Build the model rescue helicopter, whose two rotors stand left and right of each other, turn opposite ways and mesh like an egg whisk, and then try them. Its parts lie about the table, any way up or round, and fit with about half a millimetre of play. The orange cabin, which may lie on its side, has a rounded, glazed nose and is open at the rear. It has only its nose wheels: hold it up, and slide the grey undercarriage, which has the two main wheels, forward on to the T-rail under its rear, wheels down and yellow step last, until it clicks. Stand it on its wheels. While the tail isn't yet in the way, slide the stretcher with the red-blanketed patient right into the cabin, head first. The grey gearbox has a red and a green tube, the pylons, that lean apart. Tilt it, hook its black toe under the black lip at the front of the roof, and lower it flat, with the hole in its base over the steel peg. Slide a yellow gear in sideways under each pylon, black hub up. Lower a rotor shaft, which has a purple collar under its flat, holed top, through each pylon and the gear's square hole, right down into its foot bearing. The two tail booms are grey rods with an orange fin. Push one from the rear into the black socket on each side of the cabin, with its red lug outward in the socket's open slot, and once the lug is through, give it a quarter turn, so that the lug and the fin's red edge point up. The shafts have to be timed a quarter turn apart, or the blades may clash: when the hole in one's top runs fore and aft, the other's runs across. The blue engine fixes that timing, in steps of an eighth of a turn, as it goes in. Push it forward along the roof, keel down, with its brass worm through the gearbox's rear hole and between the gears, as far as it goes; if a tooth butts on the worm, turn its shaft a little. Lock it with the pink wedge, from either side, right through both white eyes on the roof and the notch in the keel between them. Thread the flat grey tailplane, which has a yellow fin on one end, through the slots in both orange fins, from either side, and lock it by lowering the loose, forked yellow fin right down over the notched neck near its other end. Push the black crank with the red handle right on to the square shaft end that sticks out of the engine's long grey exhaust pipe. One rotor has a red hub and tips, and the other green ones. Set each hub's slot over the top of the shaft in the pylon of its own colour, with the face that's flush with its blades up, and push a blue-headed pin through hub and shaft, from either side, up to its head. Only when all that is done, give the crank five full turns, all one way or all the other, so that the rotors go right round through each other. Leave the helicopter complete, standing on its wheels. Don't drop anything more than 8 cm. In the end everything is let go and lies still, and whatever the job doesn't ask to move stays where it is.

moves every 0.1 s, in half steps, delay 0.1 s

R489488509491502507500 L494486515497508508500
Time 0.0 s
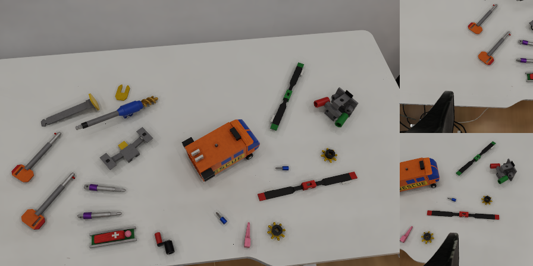C559 R574592281484565574597497524100 L422590259480573565598509520100

R478476518484502514500 L491472529494516515500
R464462532473506523500 L487458549490526523494
R453454543469508531500 L483450563487532527494
R446454555466510533500 L485454571485534529490
R443458562466512533500 L486458575485536529492
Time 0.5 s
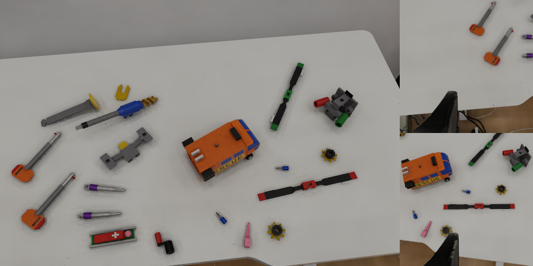C559 R569587286478576561597513519100 L421584267481577561597523502091

R443466568467514531495 L488466579485536529490
R442474572467516529495 L491472584487536529493
R458482554478512522500 L494480560492526519500
R460490556480512520500 L496484560492526519494
R453494561476512520500 L499488568490528517495
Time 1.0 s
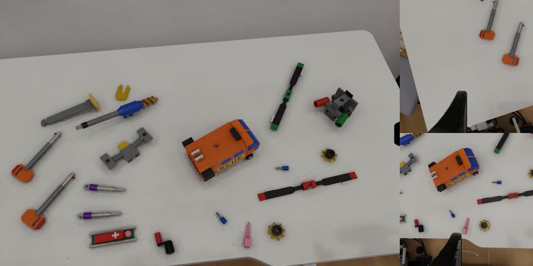C559 R559583297470584545595531505096 L420580280479580557589539478079

R462494554480512518500 L504490561493524513500
R460500560478514518500 L504494563492526515494
R453506563476514518500 L505498569490528517494
R458506558478512516500 L504498563490524515500
R456512560476514516495 L505502565492526517495
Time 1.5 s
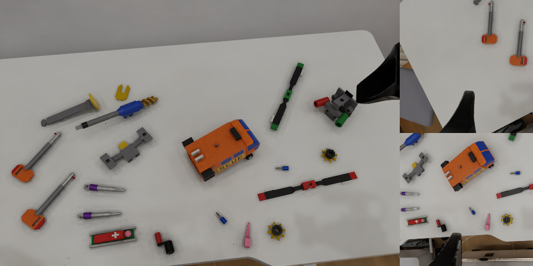C559 R552585309465588531591540489096 L421581291481583553579545458072

R453520563474516515495 L507504569492528517495
R456518558478514514500 L507506565492526515500
R454526558476516514500 L509510567492526515495
R452532559476516514500 L511514569490528517495
R454532558476516514500 L511514566492528515500
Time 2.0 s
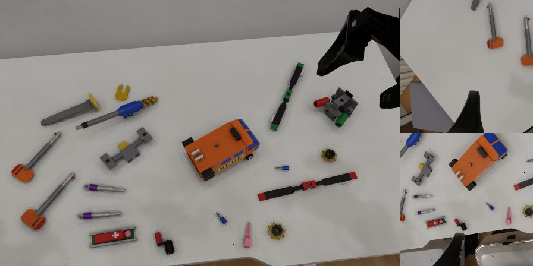C559 R543592321461590517586543470091 L424585304481586548563548440064

R456538556477518512500 L513518564492528515495
R454544556475518511500 L515520566492528515495
R454546554477518512500 L517522564492528515500
R454552552475518509495 L517526564492528515495
R455556548475518509495 L520530562492528515495
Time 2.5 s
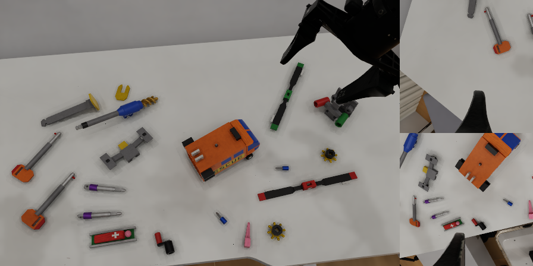C559 R535603331457590505579539453088 L427591315481588544546548425056

R455558546475518509500 L522530563493528513500
R457562542475518507500 L522534561493530513495
R458564540477518508500 L524536559493530513495
R458568538475520505500 L524538559493530513500
R467544527483514504500 L518526544495520510500
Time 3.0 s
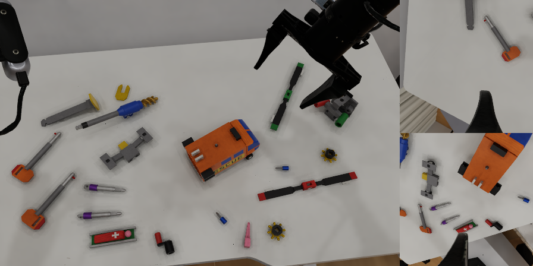C559 R529616338455589494572532439087 L431598324482589542528545415050

R469548523483514504500 L518528540495520510500
R467554523481516504500 L522534542495522510500
R463568526479518504500 L527542549493528511500
R470552519483514504500 L520532538495522508500
R472554515483514504500 L522536539495522508491
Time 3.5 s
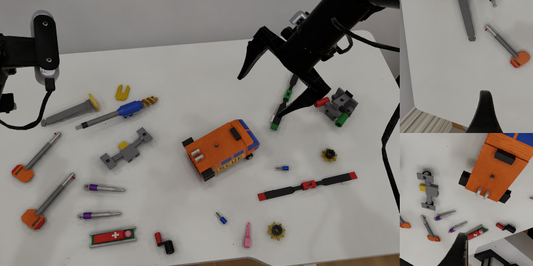C559 R524630342453587486565523427087 L435607331482591539511541409048

R470560515481516504500 L524540541495524510491
R468572517480518502500 L529550545493528511500
R475554511484514502500 L523538535495520510500
R475556507484514500500 L525540533495522508495
R473562505482516500500 L527544533495524508495
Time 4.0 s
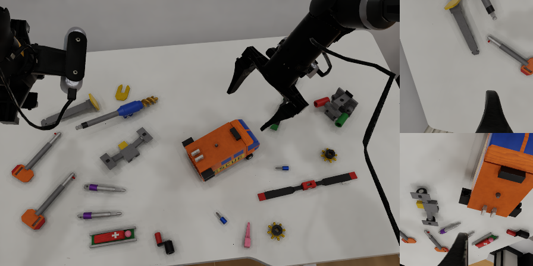C559 R520642344452585480559514420087 L439615336482592536497536407040

R469576505478518502500 L530554537493528509500
R476556503484514502500 L525542529495522508500
R478556500484514500500 L525544527495522508500
R478562498484516500500 L527550529495524508500
R476574498480518500500 L531560531493528509500
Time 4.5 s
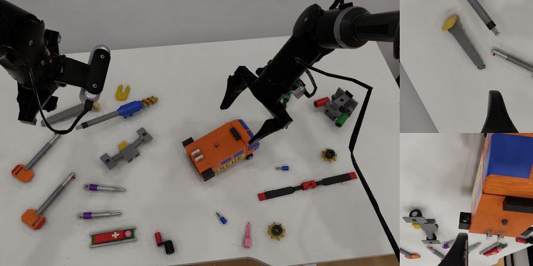C559 R517658343451583473550502413087 L444627341483593533478529407038

R480558496484514500500 L526546523495522508500
R486528499492508499500 L528550521493524507500
R490504503 L532560523493528509500
R489496505 L534566526493530509500
R491496505 L536574520491532509500
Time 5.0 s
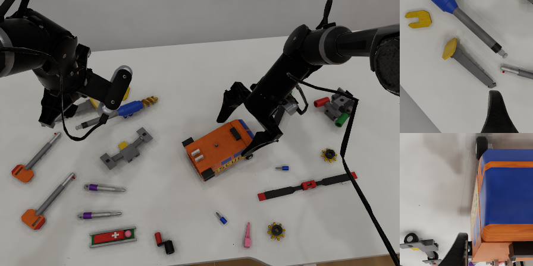C559 R516664343450582471546497411087 L449639344483594530460522411038

R492496503 L536576518491532509500
R492496503 L535574516491530507500
R494496503 L535576512491532507500
R496498504 L535578510491532507500
L533574508493530507500
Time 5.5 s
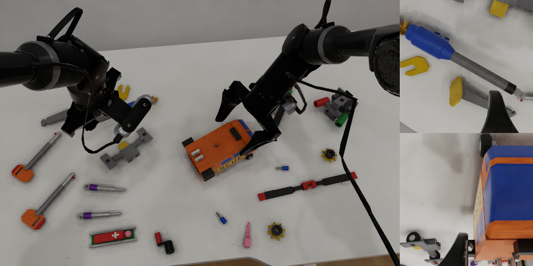C559 R515664343450582471546497411087 L455654345484595526444513419038

L526552505495522506500
L522542504495520506500
L518538504496518504500
L518538502498516504500
L516536500498514504500
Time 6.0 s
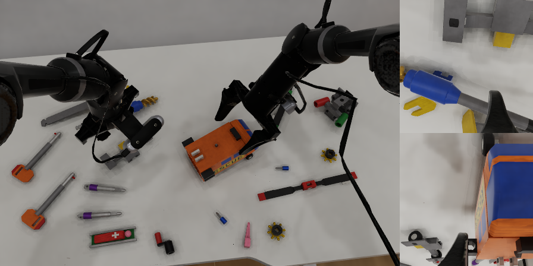C559 R515664343450582472546497411087 L458664344484596524433508426038

L516530500498512502500
L514524501498510502500
L512520503498510502500
L512520501498510502500
L512520501498510502500
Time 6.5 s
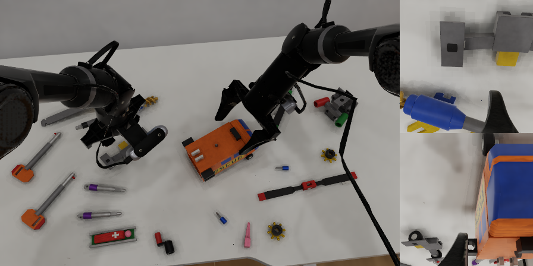C559 R515664343450582472546497411087 L459668344484596523429505430038

L512520499498508502500
L510514501
L508508501
L506506503
L506504503
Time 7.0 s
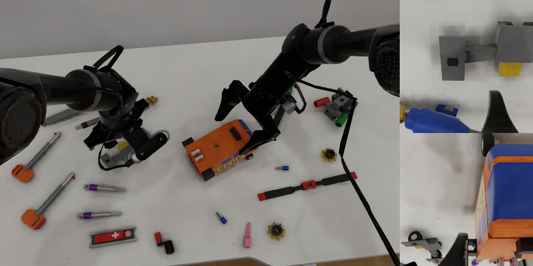C559 R515664343450582472546497411087 L460670344484596523427504432038

L506504503
L504504500
L504504500
hold
hold
hold
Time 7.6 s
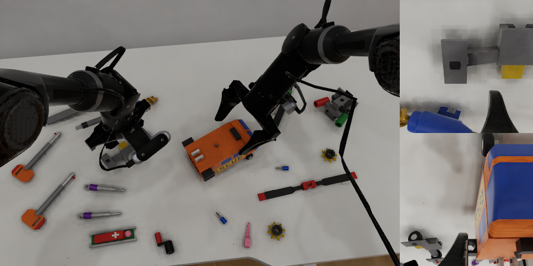C559 R515664343450582472546497411087 L461671344484596523426504433038

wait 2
R493512491498500502500 L494514503
R488524485 L491526505500498498500
R486528482 L489530505
R484526482 L487530507
R486524484 L487524507
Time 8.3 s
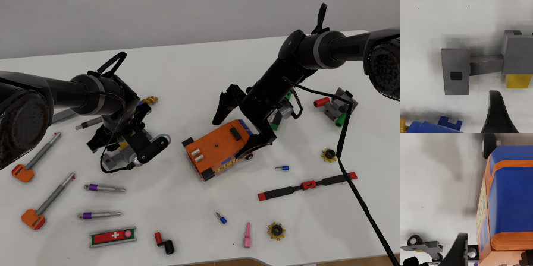C559 R512668342449581472544497410087 L460676344485596523426504433038

R487520487 L489520507
R489518489 L489518505
R493512491 L489512505
R493512493 L490512503
R491512493 L491514505
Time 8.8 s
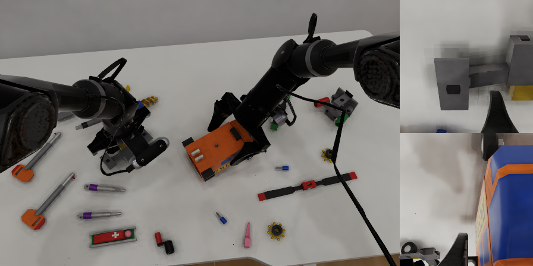C559 R510671340449581471544496410087 L459679345485596523425505434038

R491514493 L491514505
R492508495 L492510503
R496504500 L492504501
L492502501
L492500501
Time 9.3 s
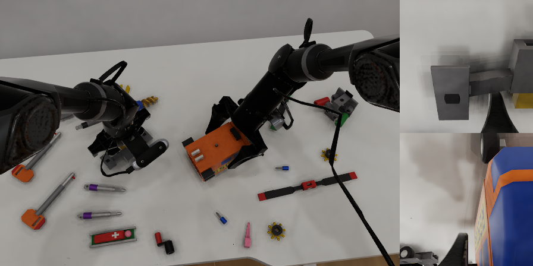C559 R509672339449581471544496410087 L459681345485596523425504434038

L492500501
L492500501
L494500501
hold
hold
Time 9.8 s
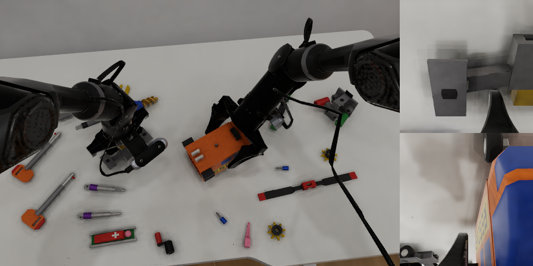C559 R509672339449581471545496411087 L458681346485596523426505433038

hold
hold
R500500498500502500471 L500500500500500500471
R500500498500502500471 L500500500500500500471
R500500498500500500484 L500500500500500500485
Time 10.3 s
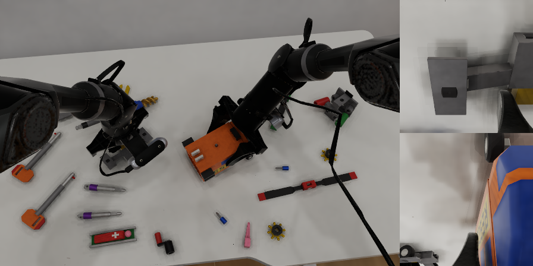C559 R509672340449581471545497411068 L458680346485596523426505433018

R500500498500500500490 L500500498500500500492
R500500498500500500490 L500500498500500500492
R500500498500500500490 L500500498500500500492
R502482496 L498484498
R503466494 L496466496
R501448494 L499450494
R498432502 L502436496
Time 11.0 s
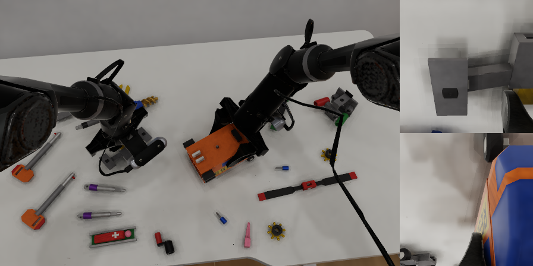C559 R510670338449581471545496411068 L458676346485596524426506433018

R497442508 L505452494
R498458504 L503472492
R498474498 L503488488
R500480496 L503494488
R500478498 L503494490
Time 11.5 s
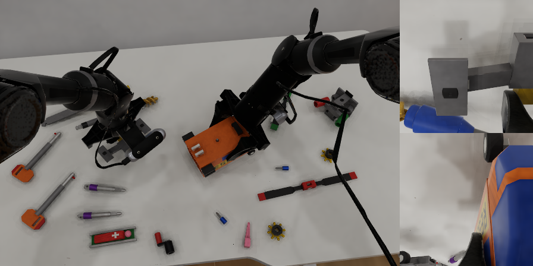C559 R510666339449582472544497410068 L458673346485596525426506433017

R498478500 L503492490
R498482500 L503494492
R498488504 L502494496
R497492506
R499496506
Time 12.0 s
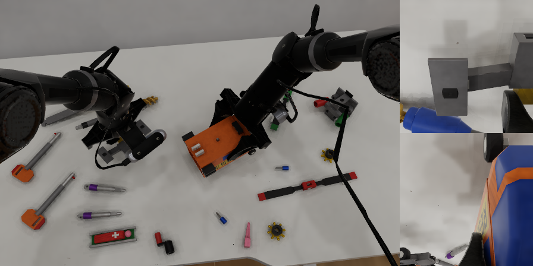C559 R510664338449581471545496411068 L459672345485596524426505433017

R500498504
hold
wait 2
R511498509511494495490 L494490517509496495490
R522498516519490492490 L489480533517492492490
R530502525530484487490 L484472553528488483490
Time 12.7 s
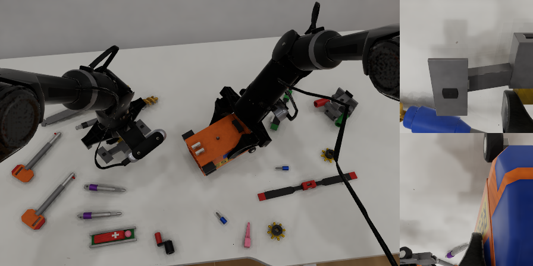C559 R511663340452584473548500412068 L458670347487596526428509431017

R535510528536478484490 L485470569537484478490
R539514532540474480490 L484468573541486472490
R539514532542472480490 L489468571539488470490
R536510536542472482490 L495466564538490466490
R536508538542470482490 L500464560536490464490
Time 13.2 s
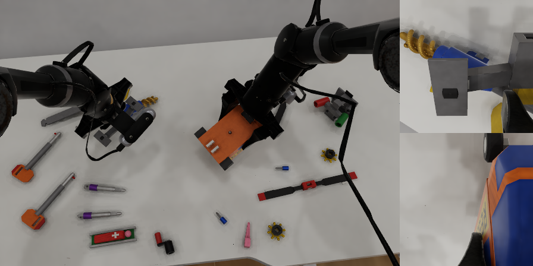C559 R519664346466593488563514424068 L456665359500588547439537430017

R534504542542470482490 L505460553534492461490
R532500544542468482490 L507456547533492457490
R527496545544468484490 L512454539529494455490
R525492547544468484490 L515452532525498450490
R521488548544466484490 L522450520521504450490
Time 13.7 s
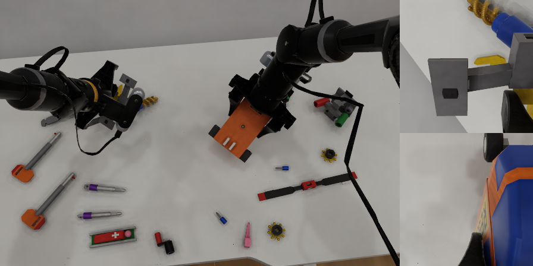C559 R525663353476597505579523443068 L457657366519575563457564437017

R519484550544466484490 L525450511519504450490
R513480550544464484490 L526448503516504447490
R511478549544464486490 L529446495512506447490
R507474549544462486490 L530444487510508447490
R503470551544462486490 L530442479506508446490
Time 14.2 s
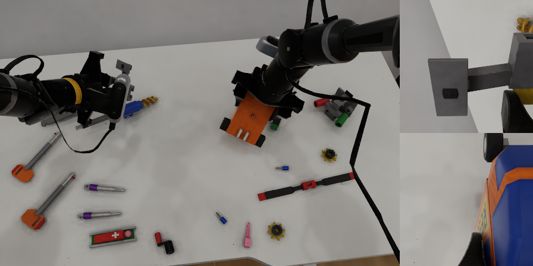C559 R529660360482596524592525469068 L460648365542560568481579442017

R497466550544462486490 L531442471504510446490
R493464550543460488490 L532440465500512446490
R489460547543460488490 L533440457497514447490
R485458545543460488490 L533438451495514447490
R482458540541462490490 L531442449495514453490
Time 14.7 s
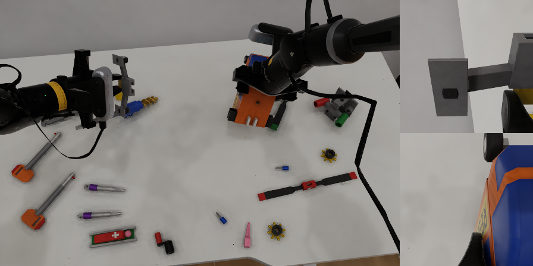C559 R529655366483591539598520495068 L465638358562545565503581441017

R478460536537466494490 L527446453494512459490
R479464530533470495490 L522454460496512465490
R479470524526478499490 L515464471497510474490
R475464526530472497490 L522462466496508479490
R471456529535466496490 L531456455496506481490
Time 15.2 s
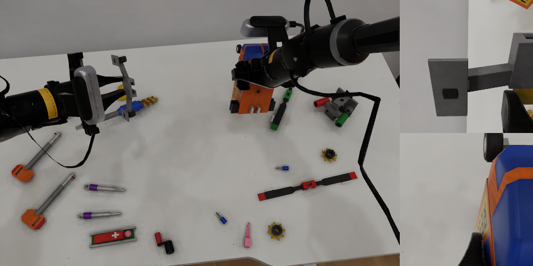C559 R528651369480585548598515514068 L468630351572535560514577438017

R473462525530472497490 L524464466497504486490
R478470522524482500490 L520474482501504488490
R482478516516490502490 L511484495501502490490
R485482512514492503490 L506486499501502490490
R485484512512494503490 L506486499501502492490
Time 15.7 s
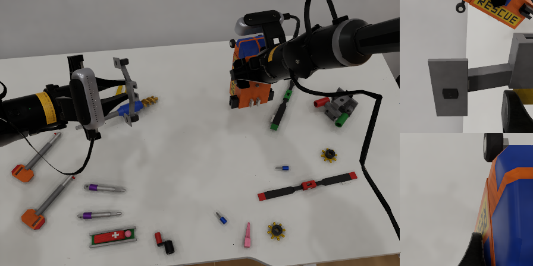C559 R526648371477582553596510526068 L470627347574534558515576437017

R485484512512494505490 L506486499501502492490
R487484511510496505490 L504490498501502492490
R491488509508498503490 L502494500
R496494504
hold
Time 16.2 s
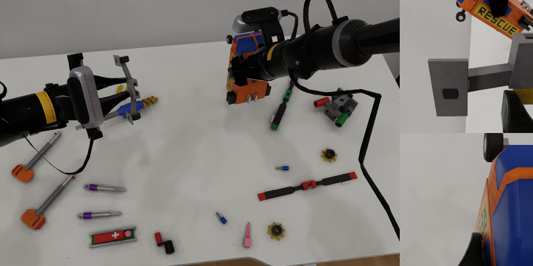C559 R524646373474579556595510529068 L471625346576530557518575437017

L498504502
hold
hold
R490486503510488497490
R481472508521476494490
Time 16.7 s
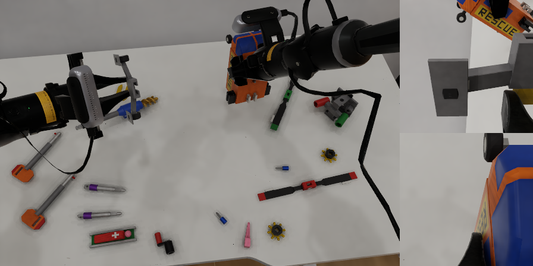C559 R524645373473578557594510531068 L471625347576530558518575437017

R473462509529466491490
R469456509531462489490
R466456502533460489490
R464458498531460489490
R462458496533460489490
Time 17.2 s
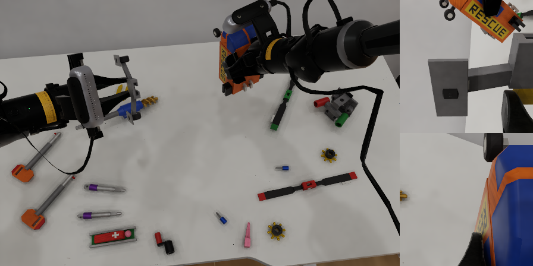C559 R518637374461567564583495555068 L471625346576530557518575437017

R461458492533460489490
R459456488533460491490
R457456484531460491490
R456458479531460491490
R456458475531458493490
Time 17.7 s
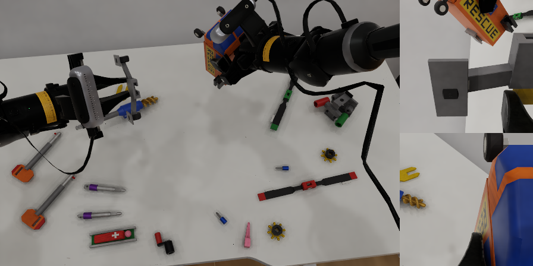C559 R510630371448557564566479572068 L471625347576530557518575437017

R457460469531458493490
R457462465531458495490
R458462461531460495490
R456464459530460497490
R459464453530458497490
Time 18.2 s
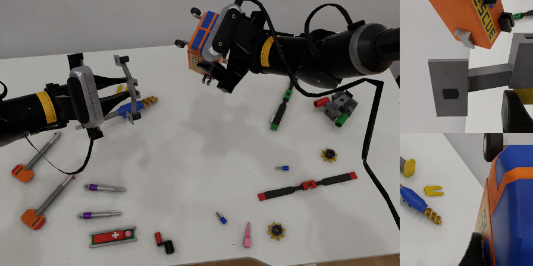C559 R502623364432547557542462582068 L471625346576530557518575437017

R459466449530458497490
R462468444528458499490
R462470440528458499490
R464472436526458501490
R467474432526458501490
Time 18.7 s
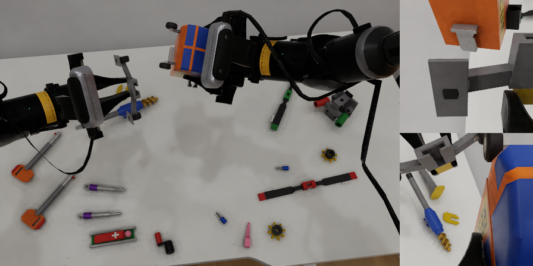C559 R493616351416538540513443581068 L471625346576530557518575437017

R473478433524460502490
R476482439522466502490
R481486448518472502490
R489492469510482501490
R493496475508486503490
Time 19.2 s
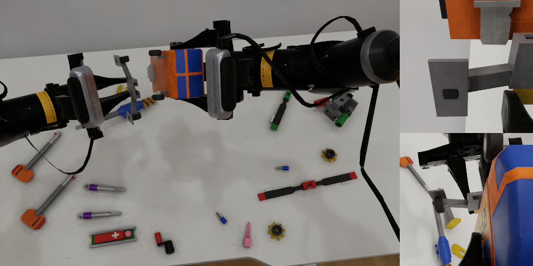C559 R489613340409533525496433575068 L471625346576530557518575437017

R496498477506488503490
R496500479506488503490
R496500481504490502490
R498500484504492502490
R498502484504492502490
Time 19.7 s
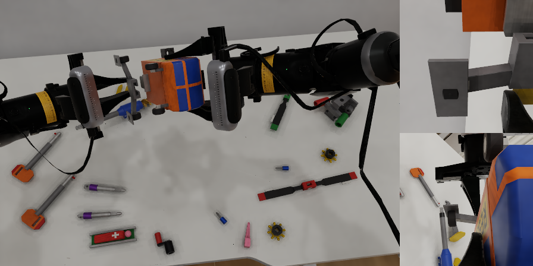C559 R488612335407531518490430571068 L471625346576530557518575437018

R498502484504492502490
R497502486502492502490
R497502492
hold
hold
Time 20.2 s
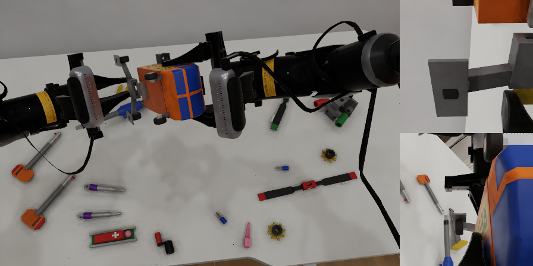C559 R488612332406531514487428569068 L471625346576530557518575437018

hold
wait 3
R500502504
R500502504
hold
hold
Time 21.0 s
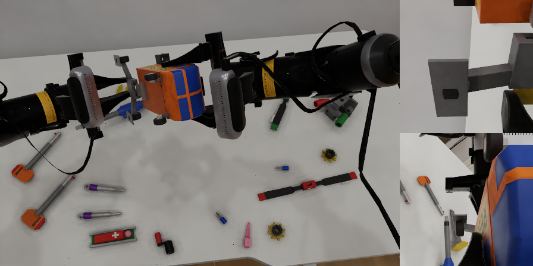C559 R488612332406530514487429569068 L471625346576530557518575437018

hold
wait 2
L500498498500498502490
L500498498500496504490
L498500498497494506490
L496500498497492506490
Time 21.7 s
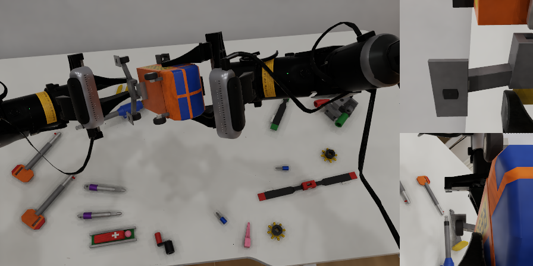C559 R487612333406530514487429569068 L471625346576531558517575437018

L498498500497494506490
L502496500
L502496500
L502496500
L502496500
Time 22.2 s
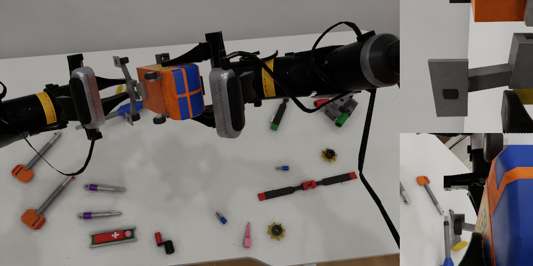C559 R487612333406530514488429569068 L471625346574533559517576437018

hold
hold
hold
hold
hold
